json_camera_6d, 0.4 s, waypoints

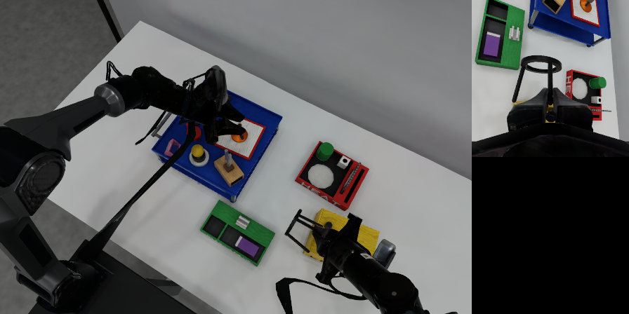R 181 163 648, -25 -22 94, 43 -90 -9, 6. L 7 -75 683, 82 26 51, -4 -86 50, 29. Camera 835, 0 -39 -92
{"right": {"position": [0.181, 0.163, 0.648], "rotation": [-0.866, -0.382, -0.324, 0.431, -0.897, -0.094], "gripper": 0.006}, "left": {"position": [0.007, -0.075, 0.683], "rotation": [-0.566, 0.435, 0.700, -0.040, -0.863, 0.504], "gripper": 0.029}}

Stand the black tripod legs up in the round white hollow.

{"right": {"position": [0.198, 0.143, 0.656], "rotation": [-0.993, -0.055, -0.109, 0.079, -0.969, -0.234], "gripper": 0.000}, "left": {"position": [-0.018, -0.089, 0.765], "rotation": [-0.643, 0.304, 0.703, 0.004, -0.916, 0.400], "gripper": 0.030}}
